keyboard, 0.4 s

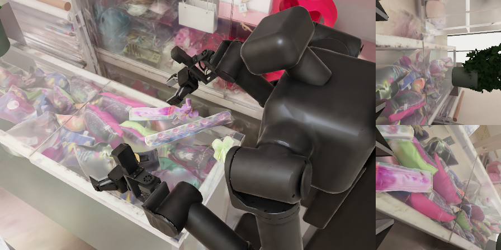R -74 833 893, -76 65 -7, -8 1 100, 90. L -251 814 571, -76 26 59, 62 0 79, 107. Camera 914, 0 75 67, 100 0 0

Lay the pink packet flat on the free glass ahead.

R> a6 f1 s8 e1 l1 x2
